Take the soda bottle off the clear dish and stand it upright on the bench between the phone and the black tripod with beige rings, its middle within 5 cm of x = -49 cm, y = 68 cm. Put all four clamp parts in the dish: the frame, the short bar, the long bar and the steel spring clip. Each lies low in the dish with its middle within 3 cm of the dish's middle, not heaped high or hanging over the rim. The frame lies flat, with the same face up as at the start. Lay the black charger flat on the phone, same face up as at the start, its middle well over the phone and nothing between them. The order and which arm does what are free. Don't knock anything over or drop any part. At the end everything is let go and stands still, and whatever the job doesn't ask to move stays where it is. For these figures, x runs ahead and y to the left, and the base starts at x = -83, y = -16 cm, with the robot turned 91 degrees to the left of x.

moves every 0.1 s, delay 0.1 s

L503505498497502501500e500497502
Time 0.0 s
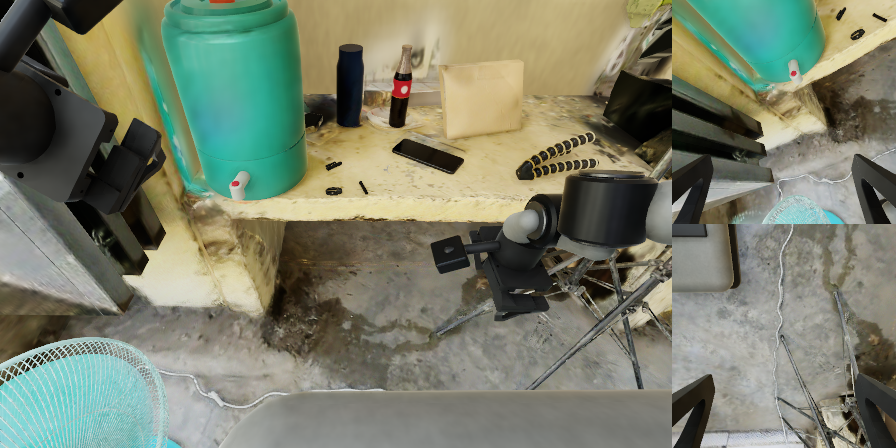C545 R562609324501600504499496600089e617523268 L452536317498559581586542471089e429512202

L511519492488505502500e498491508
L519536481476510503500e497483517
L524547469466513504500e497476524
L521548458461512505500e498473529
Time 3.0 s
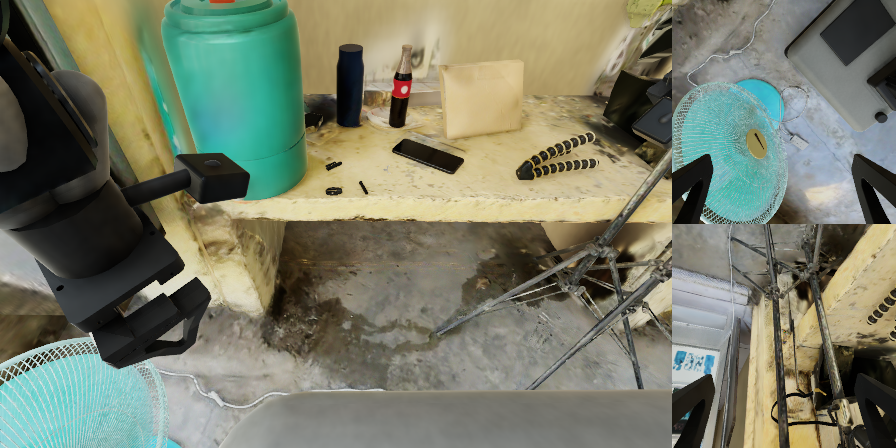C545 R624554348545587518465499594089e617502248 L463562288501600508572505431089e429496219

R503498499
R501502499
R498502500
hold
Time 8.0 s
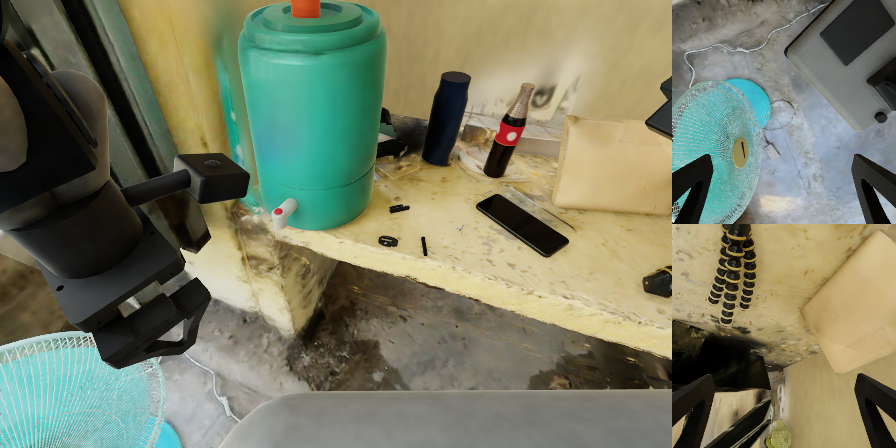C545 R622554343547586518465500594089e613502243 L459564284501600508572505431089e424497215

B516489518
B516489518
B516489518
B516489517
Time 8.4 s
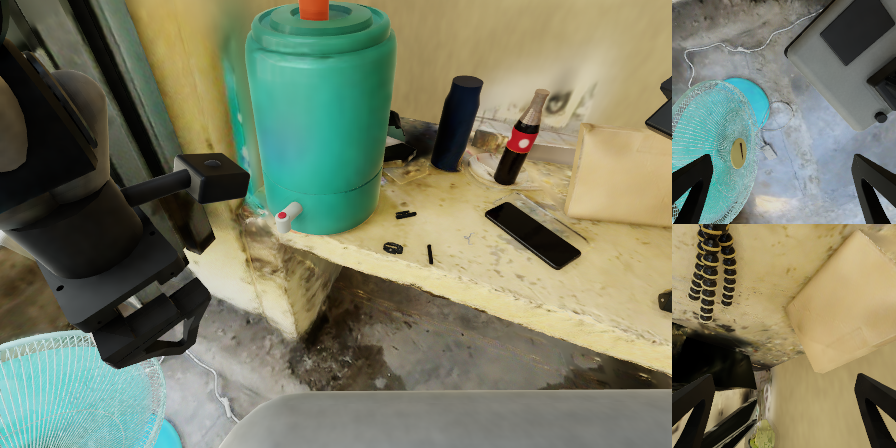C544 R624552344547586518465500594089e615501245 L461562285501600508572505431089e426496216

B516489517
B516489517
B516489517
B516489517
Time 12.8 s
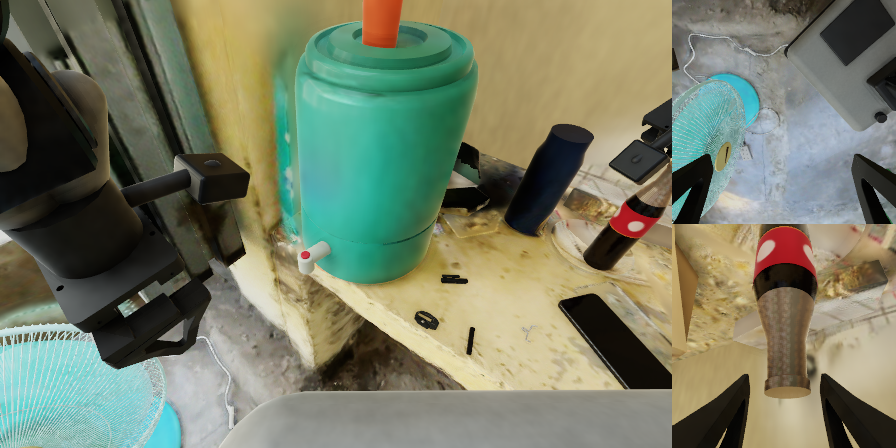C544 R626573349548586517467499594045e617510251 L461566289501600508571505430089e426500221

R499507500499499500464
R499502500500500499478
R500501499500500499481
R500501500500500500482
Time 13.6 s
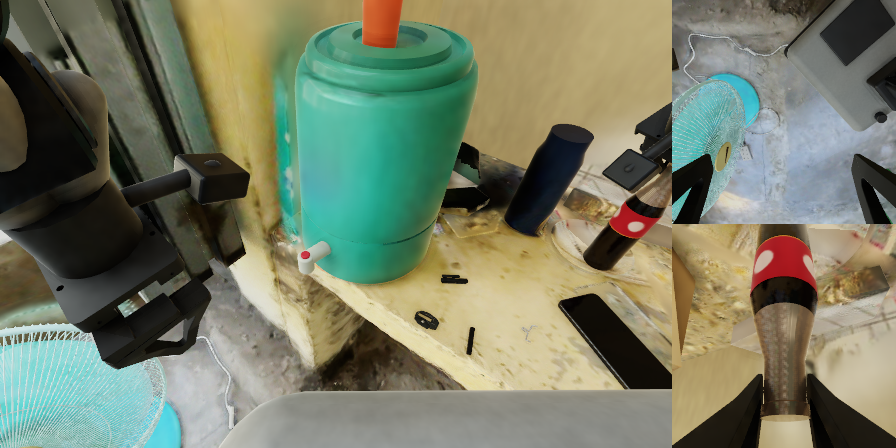C544 R625575349548586517466500594027e617510252 L461566289501600508571505430089e426500221

R501462500
R503465504503501499490
R505475506505501498490
R504489503
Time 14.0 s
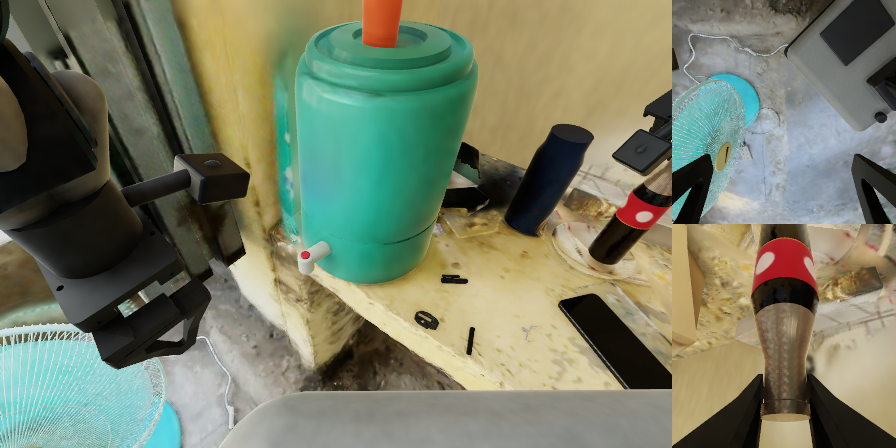C544 R624568348547587515465502594027e616509251 L461566289501600508571505430089e426500221

R504493502
R503492502
R503492502
R503493502
R502493502
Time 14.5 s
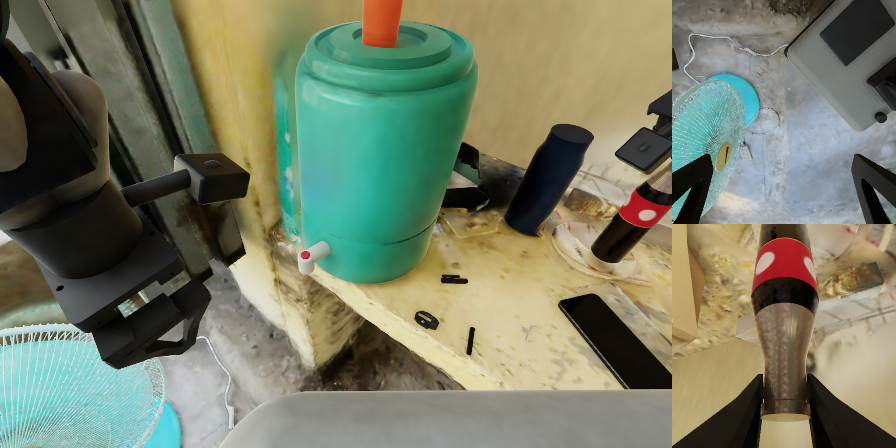C544 R624568348547587516466502594027e616508251 L461566289501600508571505430089e426500221

R501494502
R501496502
R501498501
hold
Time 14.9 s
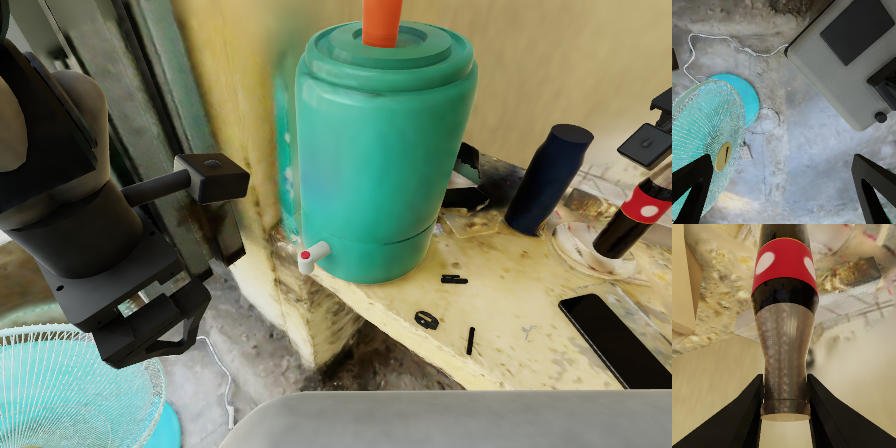C544 R625566349547586517466501594027e616508250 L461566289501600508571505430089e426500221

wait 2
R499499488
R498498475
R496498464
R496498463
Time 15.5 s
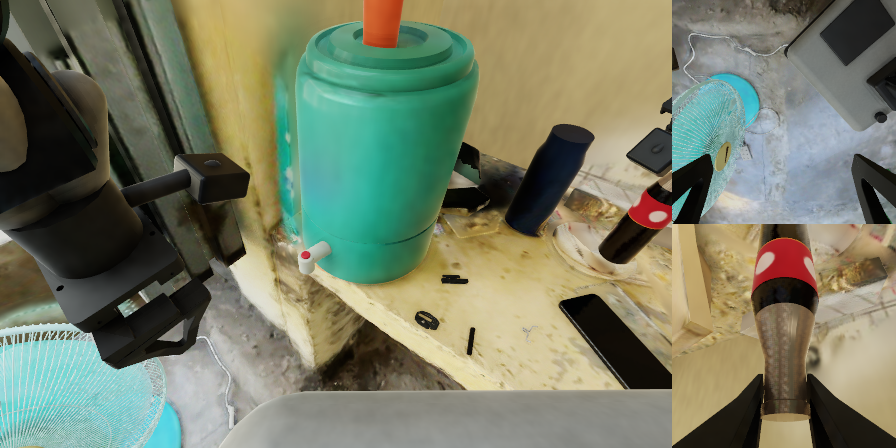C545 R623564343548586518465500594027e614503245 L460565289501600508572505430089e425498220

R498498463
R498498463
R500499462
R501500462
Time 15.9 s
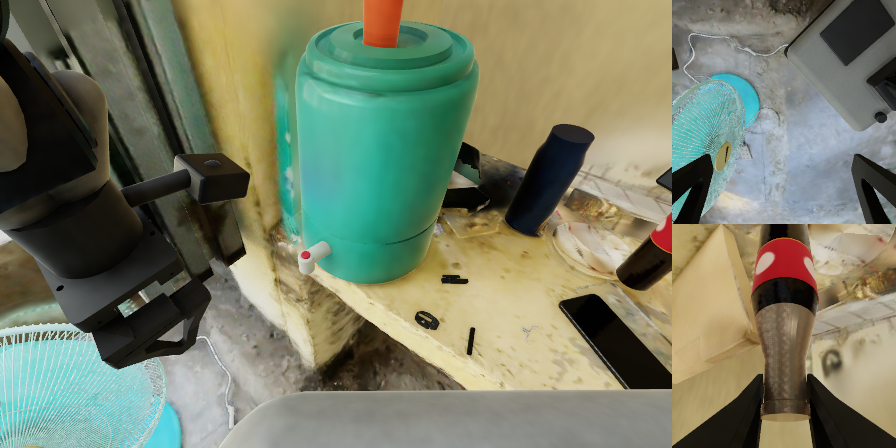C545 R623563329548586518466500594027e608496232 L460565289501600508572505430089e425498220

R503501462
R505502463
R508502464e484501466
R511502464e485505467
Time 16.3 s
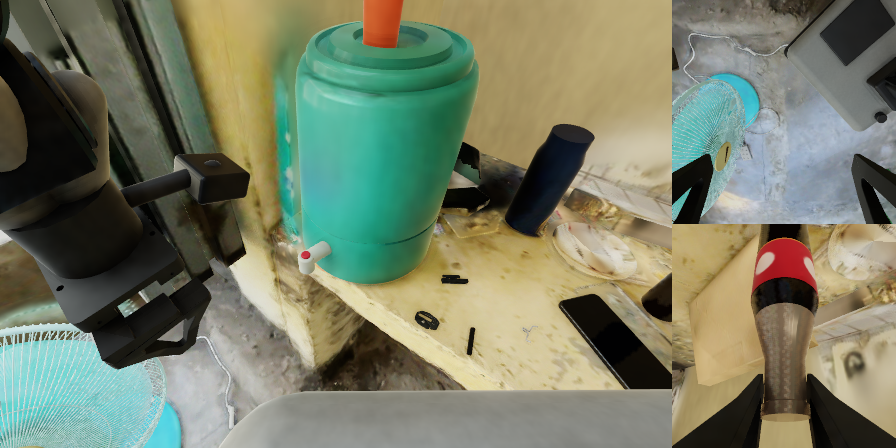C545 R624563315548586518466500594027e601492220 L460565289501600508572505430089e425498220

R513501467
R517499470
R520503468
R519507467
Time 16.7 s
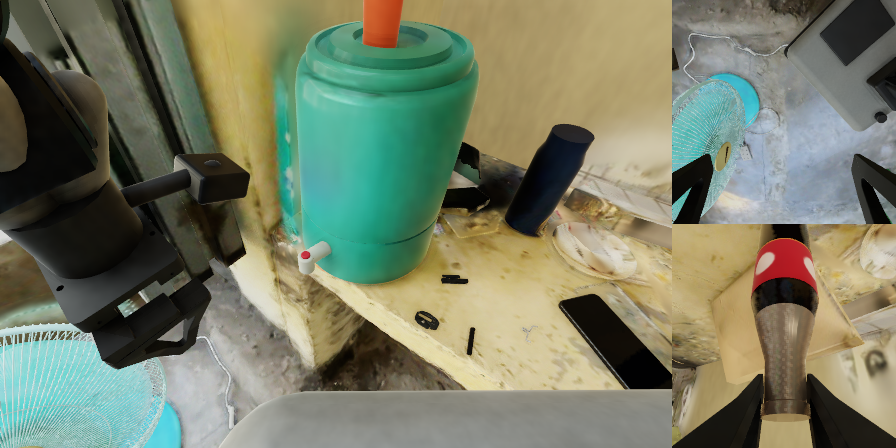C545 R630563303548586518465499594027e595493208 L460565289501600508572505430089e425498220

R521507469e490508481
R522507470e492510483
R523508473
R521511477
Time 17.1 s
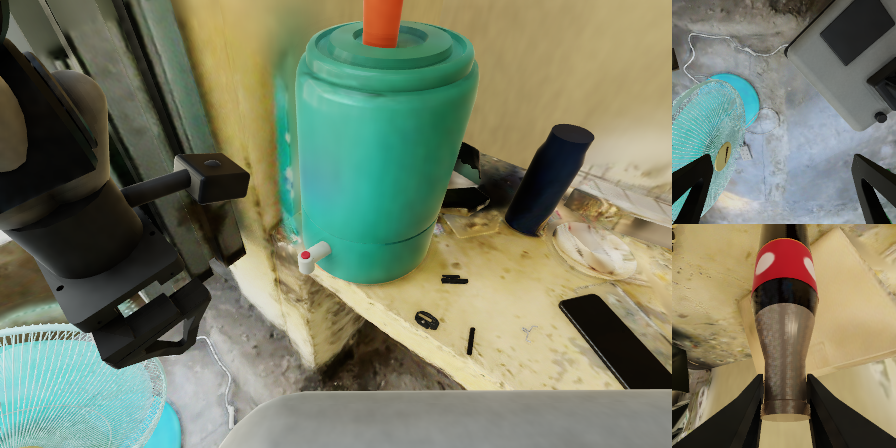C545 R638566292548586517466500594027e590495202 L460565289501600508572505430089e425498220

R513520482
R505525489
R499521496
R499513498
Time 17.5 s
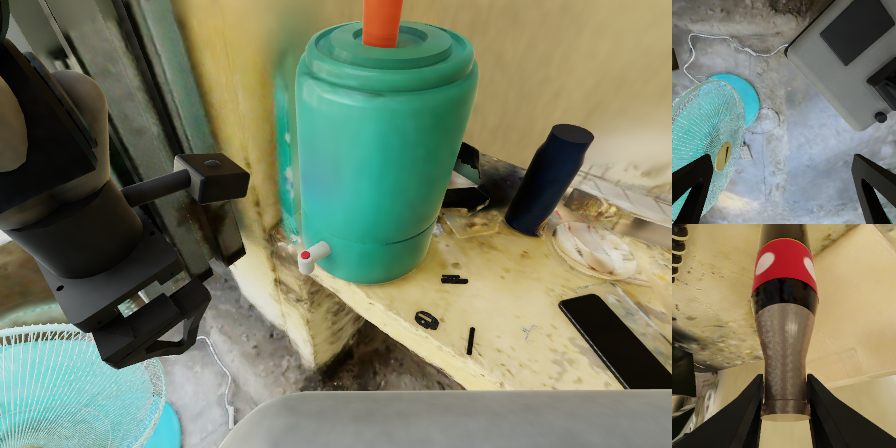C545 R644571285548586518466500594027e589495200 L460565289501600508572505430089e425498220

R499509500
R498510499e505505500
R498511498e505505500
R499508499
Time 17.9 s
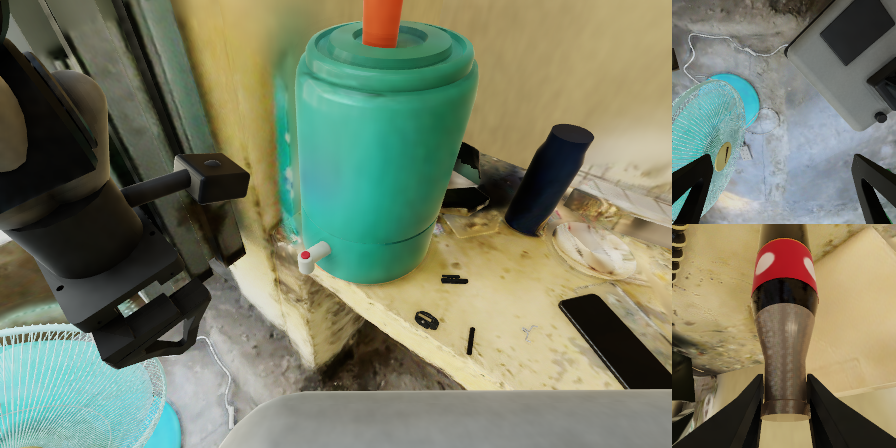C545 R644574285548586518466499594027e590496201 L460565289501600508572505430089e425498220

R500505499499500500528
R499505498498500501528
R498505498499500501522
R496507497
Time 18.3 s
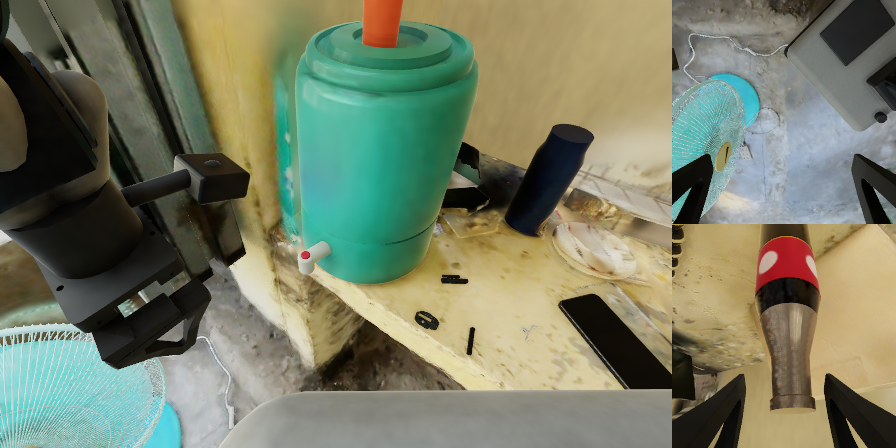C545 R645574286549585518466499594051e590497201 L460565289501600508572505430089e425498220

R494508497498500502500
R494507498498500502500
R496506498
R496496498
R497486498
R498475500
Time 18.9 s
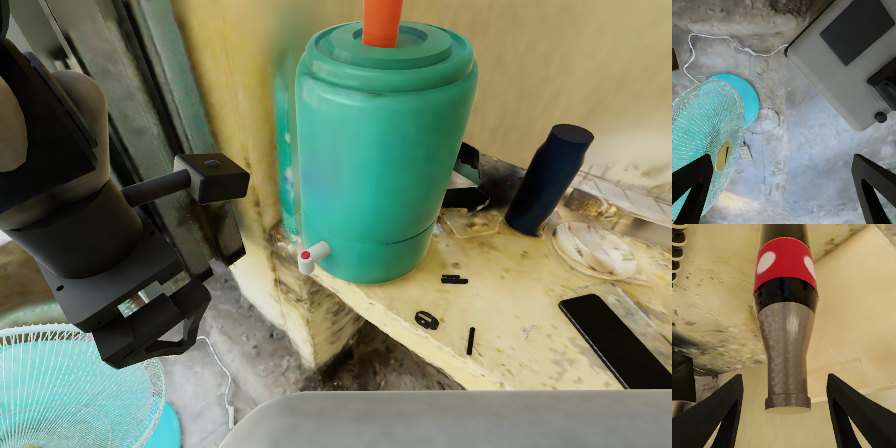C545 R644574286548586517466500594053e590497200 L460565289501600508572505430089e425498220

R501469500
R500474500500500500517
R500479499500500500517
R494478500500500500510
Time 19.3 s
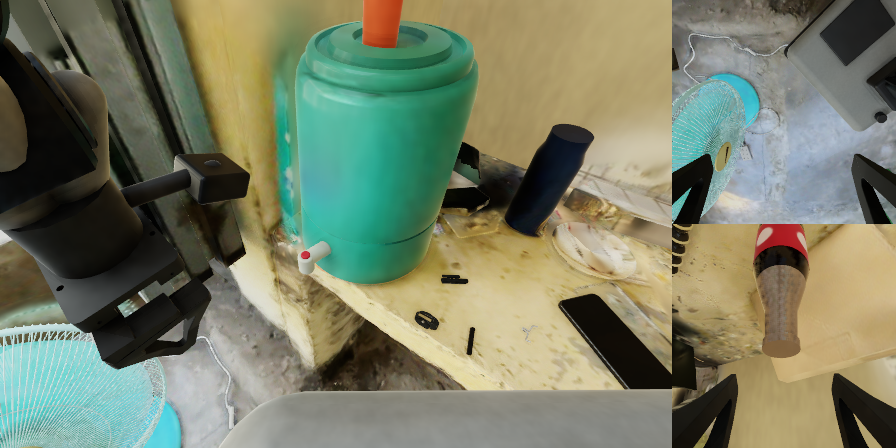C545 R644564286547586518465500594064e588496199 L460565289501600508572505430089e425498220

R489472502
R484470505e498505492
R483472505e500506493
R490482503
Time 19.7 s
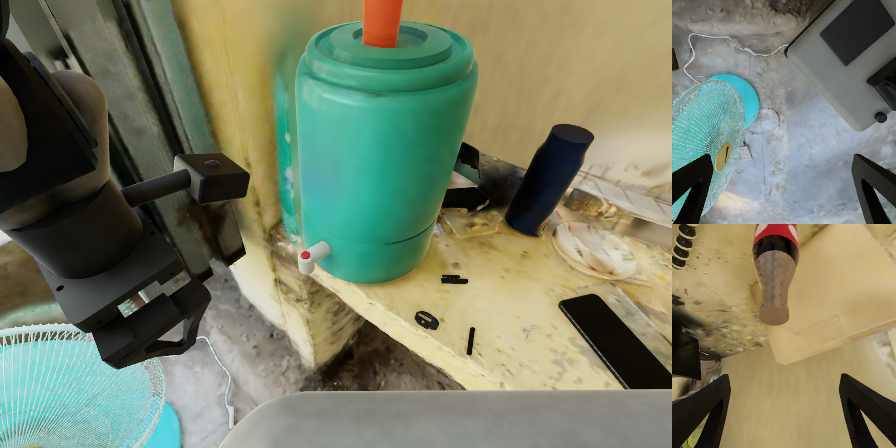C545 R640554287548586517467500594069e587497196 L460565289501600508572505430089e425498220

R495492503
R498501500
R498501500
R498501500
R498501500
hold
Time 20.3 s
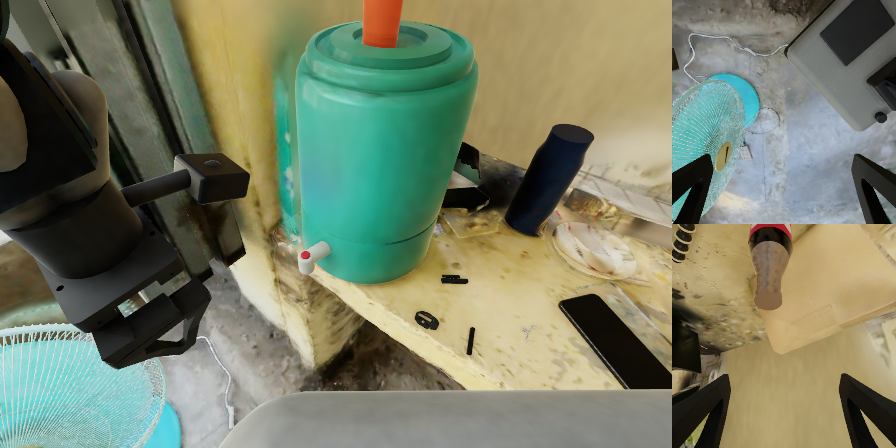C545 R639550288549586518467499594069e587497195 L460565289501600508572505430089e425498220

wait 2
R499502502e502499502
R496506509498498500500e507498508
R492514520496496500500e515496516
R486522530495495500500e522496526
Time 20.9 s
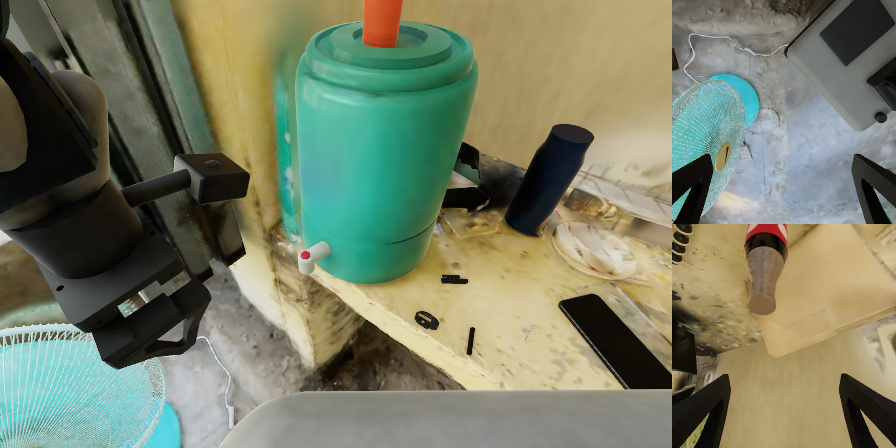C545 R637551290548586518464501593069e589497198 L460565289501600508572505430089e425498220

R479531537493493500500e527496534
R472537542493490500500e530498542
R464545545493489500500e532502549
R454551545492488502500e532507555
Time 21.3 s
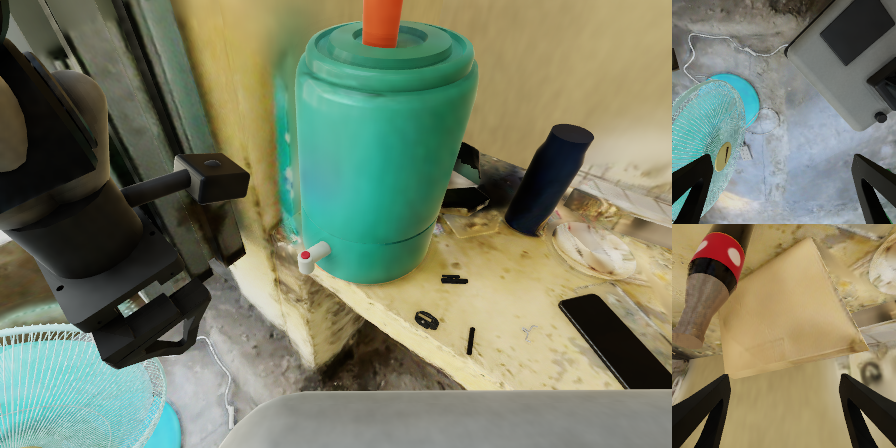C545 R630561302546587515456507590069e597496208 L460565289501600508572505430089e425498220

R443555543492487503500e531512561
R434557538493486504500e527518564
R426559530494486505500e523524564
R420557523495486507500e518530564
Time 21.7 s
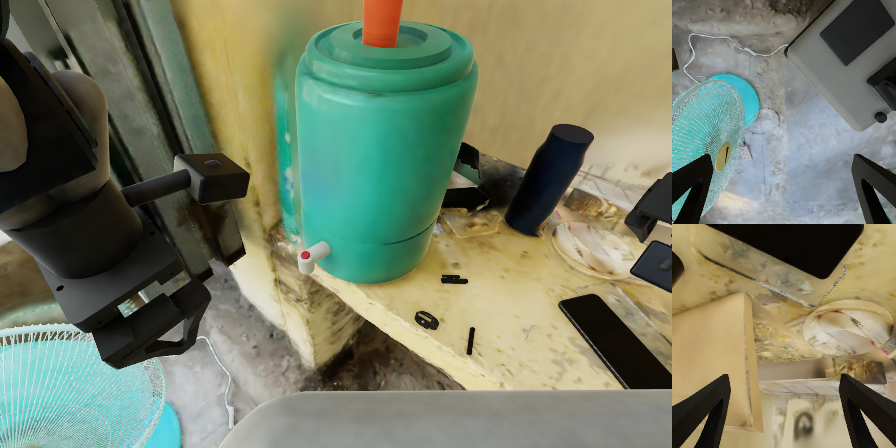C545 R606584320540591514440514579069e610502234 L460565289501600508572505430089e425498220

R415553515495487508500e512535562
R414548506496488509500e506538559
R415539500497489510500e500539553
R419531495498491511500e496539547
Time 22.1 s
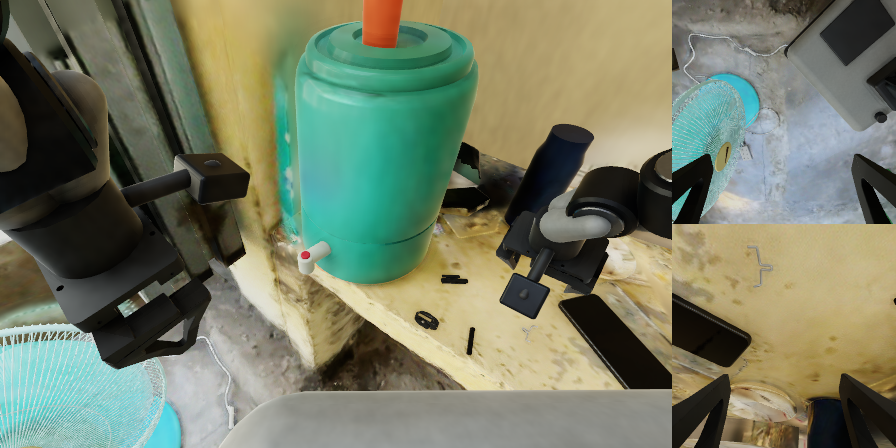C545 R576603325529595514427512567069e615513255 L460565289501600508572505430089e425498220

R425526489497492510500e493538540
R434519488497493509500e491535534
R446512489498495508500e491529526
R461507491499497506500e493521517
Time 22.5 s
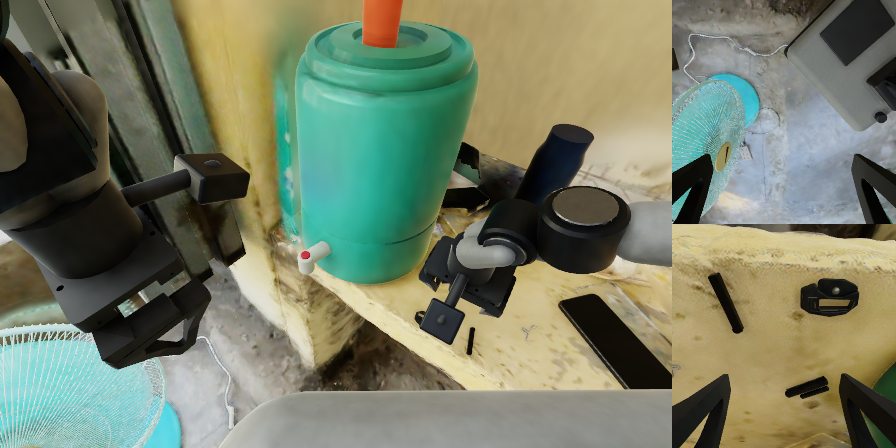C545 R545613322513598513418503558069e612528272 L460565289501600508572505430089e425498220

R477504494500499504500e496512509
R492502498e498505503
hold
hold
